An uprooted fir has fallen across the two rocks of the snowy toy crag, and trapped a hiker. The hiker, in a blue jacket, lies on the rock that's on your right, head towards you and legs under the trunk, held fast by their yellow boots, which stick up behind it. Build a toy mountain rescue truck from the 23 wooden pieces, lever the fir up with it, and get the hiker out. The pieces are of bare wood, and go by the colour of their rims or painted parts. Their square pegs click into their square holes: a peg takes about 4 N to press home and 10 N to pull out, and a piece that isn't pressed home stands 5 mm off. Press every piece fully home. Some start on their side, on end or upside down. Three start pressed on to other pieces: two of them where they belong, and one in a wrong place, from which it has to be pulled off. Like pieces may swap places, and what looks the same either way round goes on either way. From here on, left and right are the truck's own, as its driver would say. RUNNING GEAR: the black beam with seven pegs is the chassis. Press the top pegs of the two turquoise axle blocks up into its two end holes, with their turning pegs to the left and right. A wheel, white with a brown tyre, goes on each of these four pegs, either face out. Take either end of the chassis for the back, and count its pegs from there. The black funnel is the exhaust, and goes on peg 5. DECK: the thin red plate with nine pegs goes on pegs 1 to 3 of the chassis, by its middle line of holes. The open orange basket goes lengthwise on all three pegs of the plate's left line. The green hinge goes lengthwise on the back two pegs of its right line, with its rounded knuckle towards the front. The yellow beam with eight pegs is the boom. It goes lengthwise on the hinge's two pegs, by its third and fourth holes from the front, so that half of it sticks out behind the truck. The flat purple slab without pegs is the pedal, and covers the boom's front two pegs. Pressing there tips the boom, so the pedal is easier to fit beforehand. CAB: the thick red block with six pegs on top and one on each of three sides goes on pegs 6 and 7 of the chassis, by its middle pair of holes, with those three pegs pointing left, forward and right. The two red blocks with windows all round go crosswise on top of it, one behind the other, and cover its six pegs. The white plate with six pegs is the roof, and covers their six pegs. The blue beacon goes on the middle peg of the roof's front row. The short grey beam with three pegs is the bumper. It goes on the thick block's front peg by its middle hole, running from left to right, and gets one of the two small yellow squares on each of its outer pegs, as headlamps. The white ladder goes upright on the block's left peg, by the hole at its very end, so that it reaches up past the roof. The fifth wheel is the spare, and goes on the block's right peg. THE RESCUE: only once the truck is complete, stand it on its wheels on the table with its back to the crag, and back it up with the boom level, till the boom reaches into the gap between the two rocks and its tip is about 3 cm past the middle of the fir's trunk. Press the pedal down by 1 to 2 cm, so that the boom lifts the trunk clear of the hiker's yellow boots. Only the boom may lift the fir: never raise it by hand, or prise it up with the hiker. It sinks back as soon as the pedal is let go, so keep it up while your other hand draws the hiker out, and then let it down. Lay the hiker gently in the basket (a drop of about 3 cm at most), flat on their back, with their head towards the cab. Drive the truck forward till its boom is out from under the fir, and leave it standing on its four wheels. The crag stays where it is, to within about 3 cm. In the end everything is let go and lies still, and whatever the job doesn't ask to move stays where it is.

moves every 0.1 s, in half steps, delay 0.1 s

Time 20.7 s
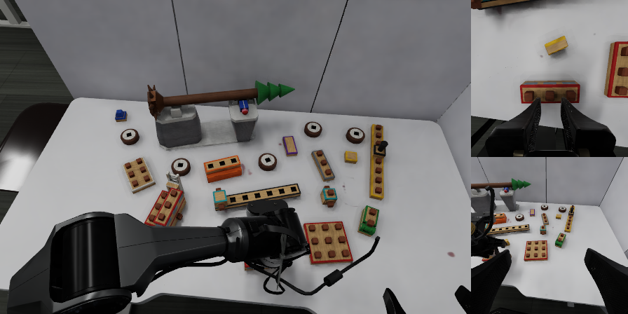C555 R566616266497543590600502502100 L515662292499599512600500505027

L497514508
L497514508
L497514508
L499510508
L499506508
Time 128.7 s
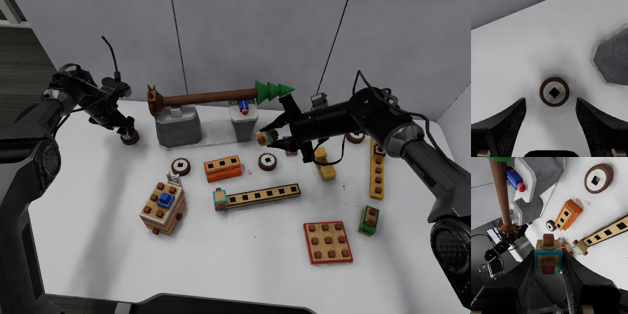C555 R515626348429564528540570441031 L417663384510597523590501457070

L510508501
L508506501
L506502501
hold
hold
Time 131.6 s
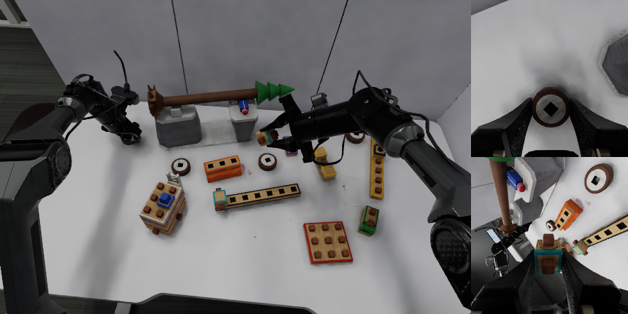C555 R515626348429564528540570441031 L420672386511597523590500456051

L500500498500500500460
L500500498500500500460
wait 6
R502486520502506502490 L500478500
R507474539507512505490 L498456500
R506476536506512503490 L496434482
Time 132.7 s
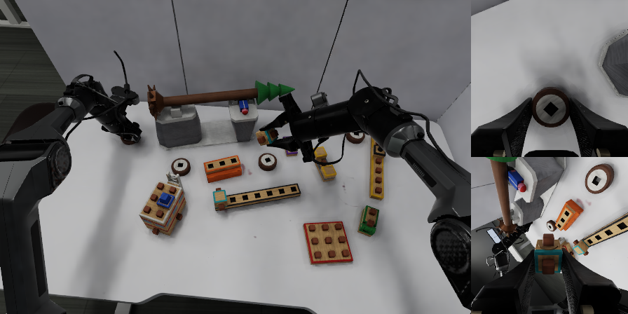C555 R515625349429563529539571441031 L420672386511597523590500456051

R505490524502508502490 L494416470500498500490
R501504512 L492420467
R501506510 L494436450498496500490
R503508508 L494448434494496501490
R503508508 L493450424494496501490
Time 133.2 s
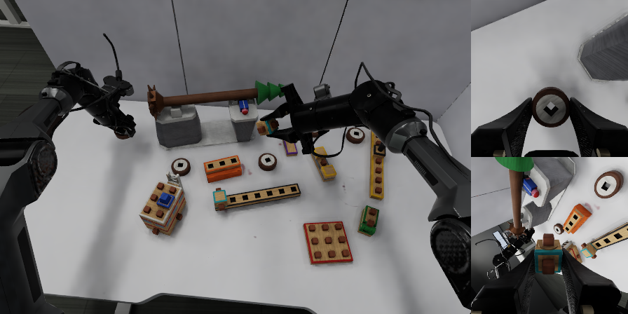C555 R515622352429562534536573442031 L420658380512597523589499455051

R503508506 L492462451
R502506504 L494466448
L497470438
L499466426
L498472452
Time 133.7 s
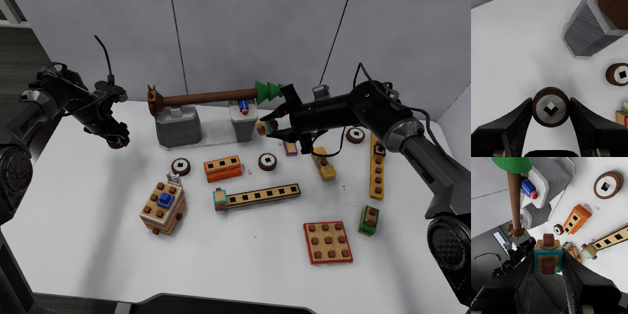C555 R515623352429562533535573441031 L421651366512597520590498456051

L524478465514498502490
L547484470527500503490
L551486474527502503490
L562484495532504500490
L570484510538506499490
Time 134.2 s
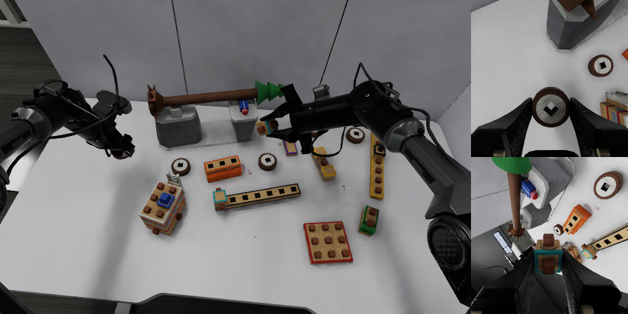C555 R515623353429562533535573441031 L429648356512594532589504455051

L556486515532504498490
L561484519532506496490
L567480522536506494490
L561480521532506494490
L567474520533506492490
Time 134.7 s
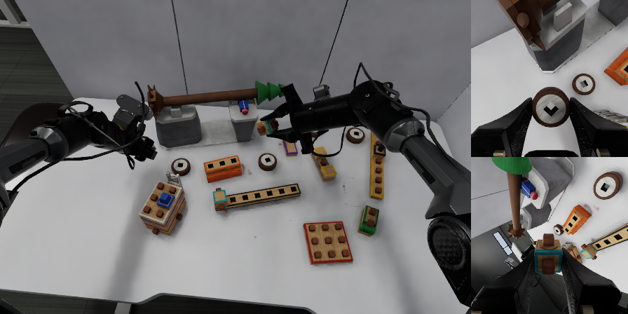C555 R515623353429562533535572441031 L442647359515586549587512452051

L571470520533506490490
L565472519531506490490
L568468514531508488490
L574466511533510486490
L570466510531508486490
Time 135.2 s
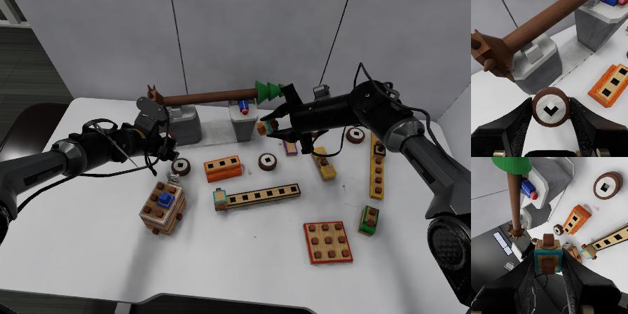C555 R515623353429562533535572441031 L458644361525571565585517450051

L571462506531510486490
L575460501530510484490
L570464498528510483490
L571460492528512481490
L575458487528512481490
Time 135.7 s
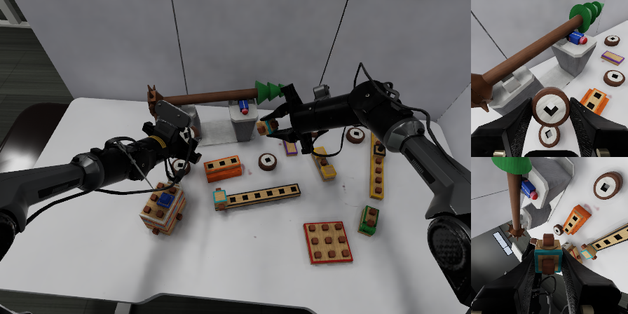C555 R515623353429562533535572441031 L473637360536554576583518447051

L569462486524512481490
L568460480524512481490
L570460476524512479490
L565464474522512479490
L565462468521512477490
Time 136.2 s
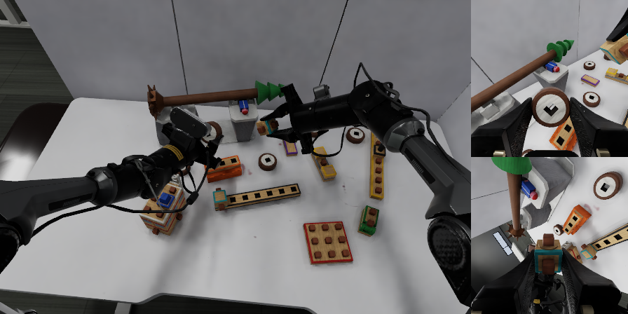C555 R515623353429562533535572441031 L486630356548537579580518443051

L562462464521514475490
L558466465519512478490
L554466463518512478490
L550466462516512478490
L542470465514512480490
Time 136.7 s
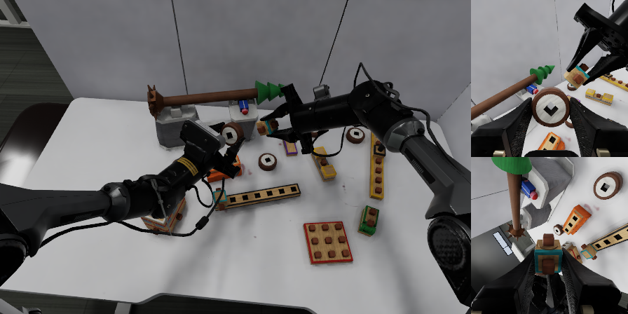C555 R515623353429562533535572441031 L498623348560518578577515438051

L537476471512510482490
L524486483507508489490
L526494495505506491490
L527498503503504494490
L529498505503504494490
